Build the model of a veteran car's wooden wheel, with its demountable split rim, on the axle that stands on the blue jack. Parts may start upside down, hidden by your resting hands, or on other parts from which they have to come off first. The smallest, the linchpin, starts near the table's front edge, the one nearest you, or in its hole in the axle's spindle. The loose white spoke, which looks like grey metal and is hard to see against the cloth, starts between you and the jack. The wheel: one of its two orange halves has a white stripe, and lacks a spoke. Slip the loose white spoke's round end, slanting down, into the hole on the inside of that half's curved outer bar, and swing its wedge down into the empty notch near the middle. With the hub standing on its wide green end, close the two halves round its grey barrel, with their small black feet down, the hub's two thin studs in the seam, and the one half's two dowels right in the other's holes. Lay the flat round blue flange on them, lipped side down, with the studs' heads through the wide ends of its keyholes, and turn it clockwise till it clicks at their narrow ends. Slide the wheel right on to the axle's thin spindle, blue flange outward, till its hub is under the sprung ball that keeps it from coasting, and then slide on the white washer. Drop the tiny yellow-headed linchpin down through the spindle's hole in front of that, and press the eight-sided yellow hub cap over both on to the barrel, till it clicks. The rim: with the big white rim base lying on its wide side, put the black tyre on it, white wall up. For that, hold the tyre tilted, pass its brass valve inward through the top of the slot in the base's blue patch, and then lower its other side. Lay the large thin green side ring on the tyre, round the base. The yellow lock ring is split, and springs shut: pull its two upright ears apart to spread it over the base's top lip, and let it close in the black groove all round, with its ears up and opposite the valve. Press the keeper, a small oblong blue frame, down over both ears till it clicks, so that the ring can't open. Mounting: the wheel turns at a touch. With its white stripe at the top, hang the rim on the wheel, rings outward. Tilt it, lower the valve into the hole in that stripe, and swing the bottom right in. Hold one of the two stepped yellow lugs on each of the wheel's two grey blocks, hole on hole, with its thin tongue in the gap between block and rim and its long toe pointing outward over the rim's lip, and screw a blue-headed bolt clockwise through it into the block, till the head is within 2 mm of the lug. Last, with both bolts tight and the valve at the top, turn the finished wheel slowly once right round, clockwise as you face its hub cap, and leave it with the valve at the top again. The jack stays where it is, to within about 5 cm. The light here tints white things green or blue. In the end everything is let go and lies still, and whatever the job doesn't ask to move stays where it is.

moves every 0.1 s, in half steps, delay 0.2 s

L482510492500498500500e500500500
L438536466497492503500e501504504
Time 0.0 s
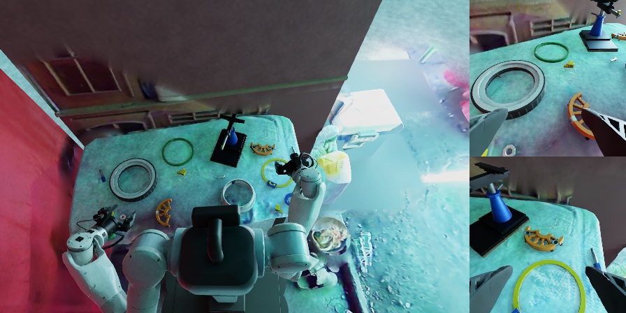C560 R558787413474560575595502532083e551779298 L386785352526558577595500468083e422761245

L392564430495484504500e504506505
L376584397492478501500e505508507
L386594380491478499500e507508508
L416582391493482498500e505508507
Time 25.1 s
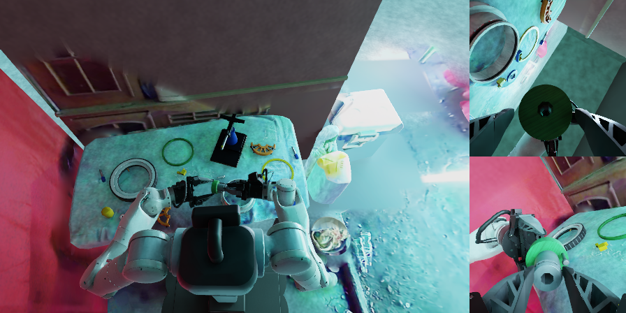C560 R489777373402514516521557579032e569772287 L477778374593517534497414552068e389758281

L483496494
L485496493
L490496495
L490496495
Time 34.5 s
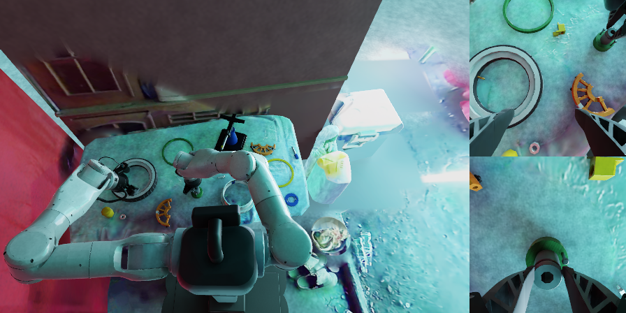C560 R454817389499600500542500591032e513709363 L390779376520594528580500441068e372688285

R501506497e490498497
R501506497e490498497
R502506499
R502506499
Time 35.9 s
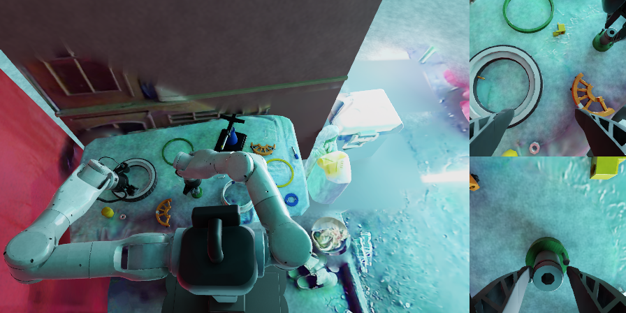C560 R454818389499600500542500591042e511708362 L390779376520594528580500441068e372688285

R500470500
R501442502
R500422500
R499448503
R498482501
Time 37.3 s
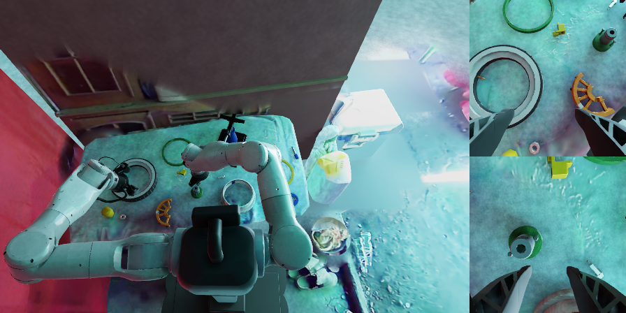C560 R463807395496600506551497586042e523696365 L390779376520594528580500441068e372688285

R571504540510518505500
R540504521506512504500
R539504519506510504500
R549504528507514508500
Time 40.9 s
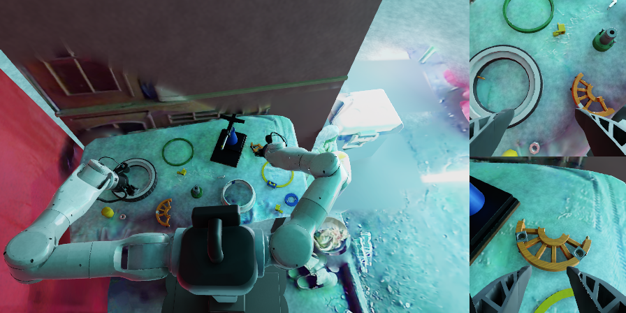C560 R540813441489581557598499520042e579707357 L390779376520594528580500441068e372688285

R512502508503504503500
R508500505
hold
hold
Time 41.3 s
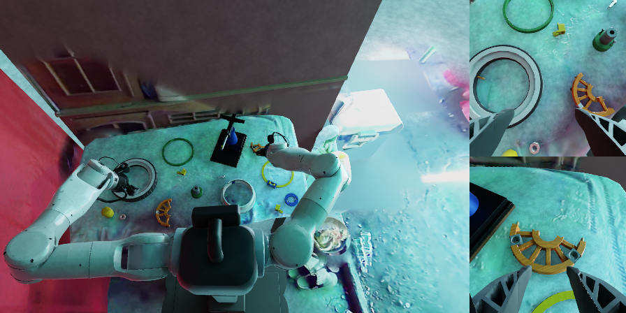C560 R542813442489580559598500518042e579707356 L390779376520594528580500441068e372688285

hold
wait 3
L500470500500500500486
L500440500500500500486
L501424504502500499477
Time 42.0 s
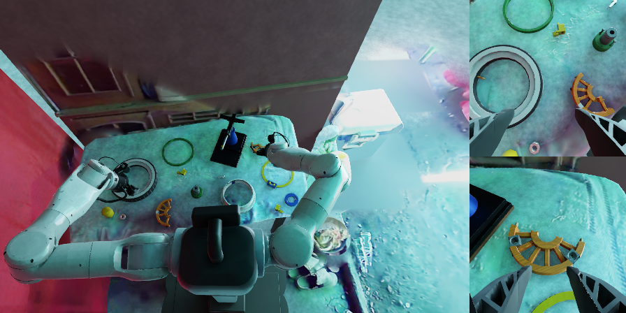C560 R542813443489580559598500517042e579707356 L390779375520594527581500441065e372687285

L503428501500500500484
L501456504500500500492
L501486504e507486502
Le505490502
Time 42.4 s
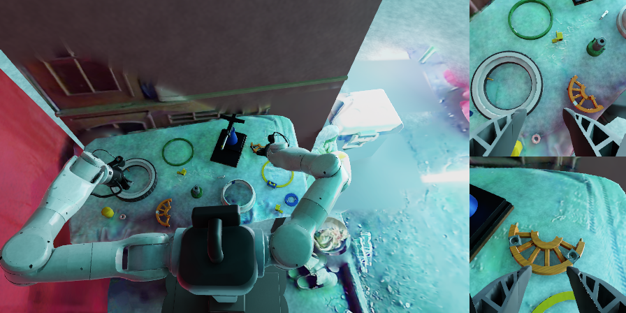C560 R542813443489580559598500517042e579707356 L390765375520594527581500441041e375681283

hold
hold
L501502504e499504498
L501510504502498495500e495514498
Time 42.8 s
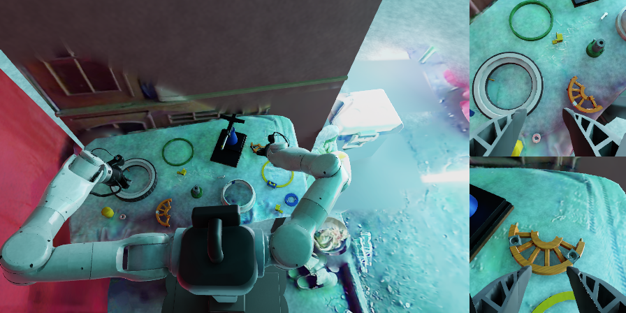C560 R542813443489580559598500517042e579707356 L390764375520594527581500441041e375679283

L500522504502494489500e488532496
L502534510503490484500e481548496
L509546514503490480500e479562501
L521556516502490476500e479576506
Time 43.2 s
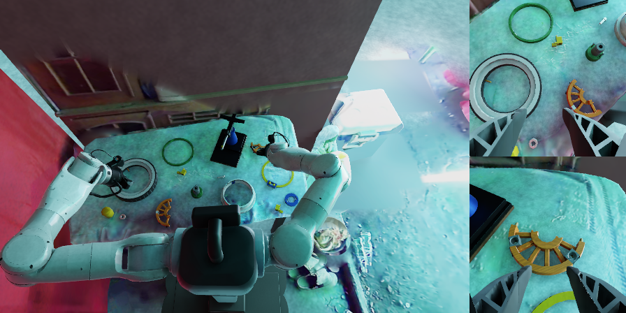C560 R542813443489580559598500517042e579707356 L390768376525593529582496443041e373684283

L534566523500492472500e480588516
L556574528498496471500e484594532
L577580533496500472500e492598546
L600582539495506474500e501598559
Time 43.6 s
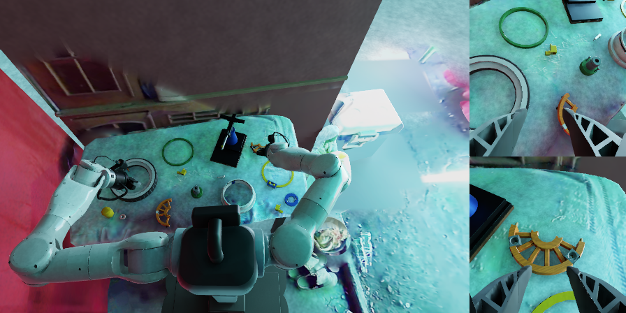C560 R542813443489580559598500517042e579707356 L396780380540586531583480448041e369701286

L621580542495512476500e512592577
L639574539492518479500e522582592
L652564539492526486500e535570604
L659554536495530493500e548554615
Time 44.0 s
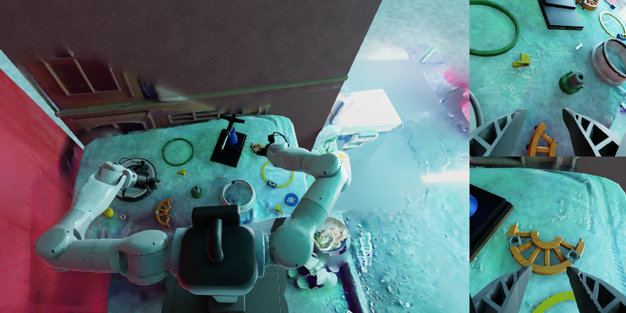C560 R542813443489580559598500517042e579707356 L420798388557578524574463444041e371720300

L656546527496534501500e557534617
L643540521499538509500e567514620
L627532520504540516500e575496615
L606526520508538522500e581480606
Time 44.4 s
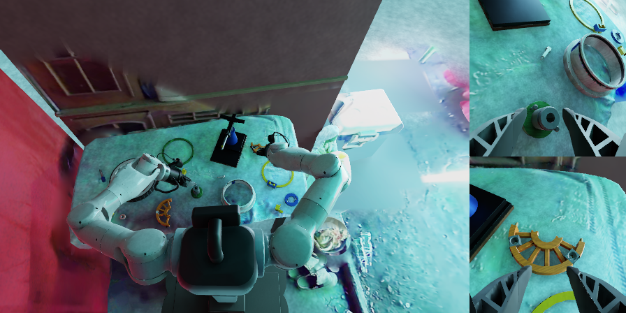C560 R542813443489580559598500517042e579707356 L450808393564576509560457432041e379731320

L584520524511538528500e584466597
L560516529514536531500e586456585
L539508535516532532500e582450570
L521502539519528533500e576450555
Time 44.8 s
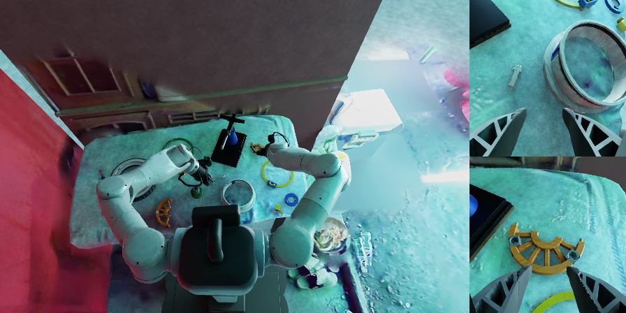C560 R542813443489580559598500517042e579707356 L475815397549587494541471414041e398726345

L512496543518524532500e571450541
L503492542517520528500e561456532
L496490540516514524500e548462520
L494490530513510517500e535472513
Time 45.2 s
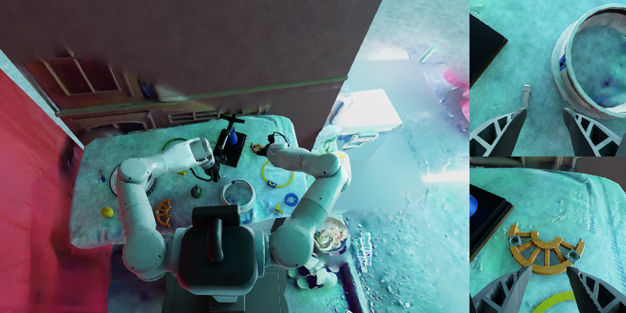C560 R542813443489580559598500517042e579707356 L481815405527596498527490404041e414717356

L496494519508506510500e519484506
L497498508e508494503
hold
hold
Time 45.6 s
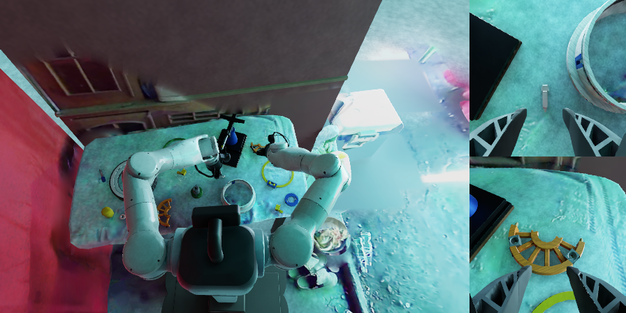C560 R542813443489580559598500517042e579707356 L480813410517598503521500402041e420712359

hold
hold
L503512501500500500482
L503522501500500500482
L503530497500500500490
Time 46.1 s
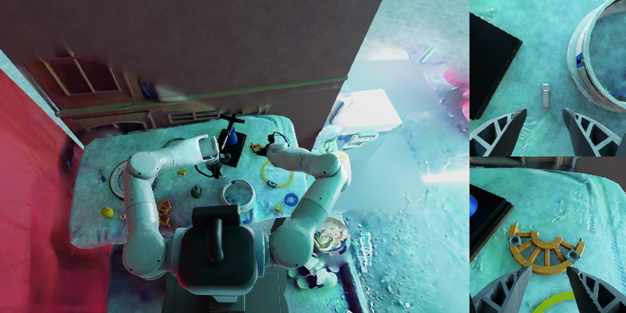C560 R542813443489580559598500517042e579707356 L480814410517598504521500402037e421712359

L504528499
L504524499
L504522499
L502516499
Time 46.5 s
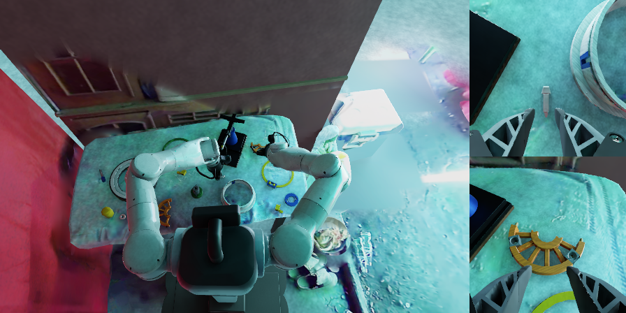C560 R542813443489580559598500517042e579707356 L480818411517598504521500402023e422714359

L503514497
L502516499
L504518499e514502503
L502516499e514500503
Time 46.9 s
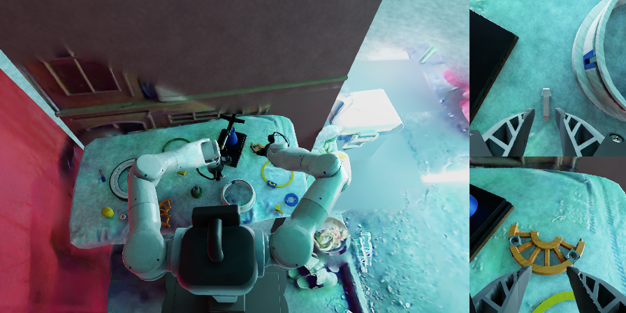C560 R542813443489580559598500517042e579707356 L481821411517598504521501402023e423716359

L501510502
L501510502
L503512497
L503510497
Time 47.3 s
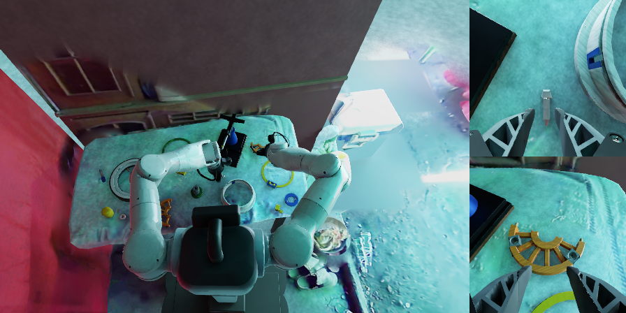C560 R542813443489580559598500517042e579707356 L481824411517599504521501402023e426717360

L503510497
L503510497
L503510497
L502508499
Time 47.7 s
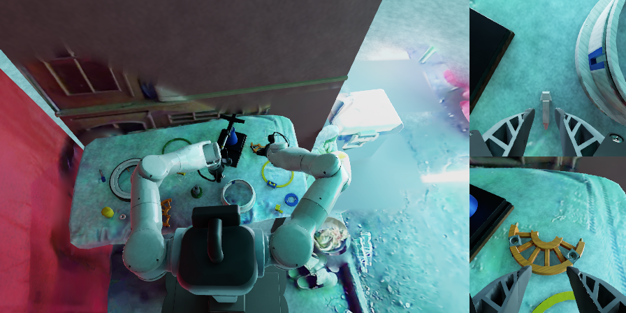C560 R542813443489580559598500517042e579707356 L481826411517598504521501402023e426718360

L502510499
L503510497
L503510497
L501510497
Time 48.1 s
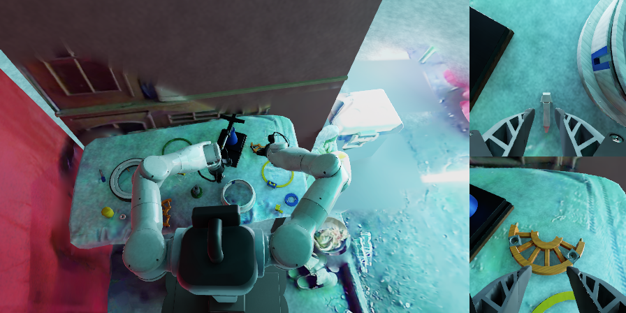C560 R542813443489580559598500517042e579707356 L482827411517598504521501402023e427719360

L501510497
L503510497
L504506499
hold
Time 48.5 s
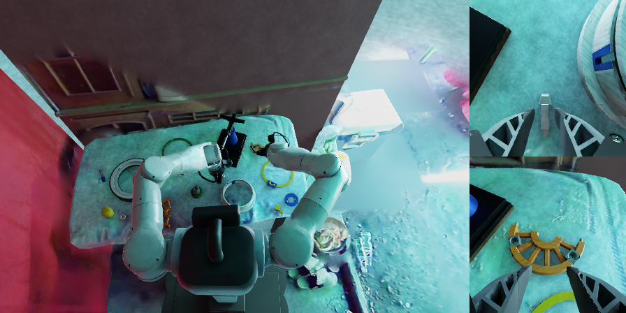C560 R542813443489580559598500517042e579707356 L482829411517598504521500402023e428720360

L501502497498500501477
L500502496498500501477
L500502496500500500490
L499502498500500500494
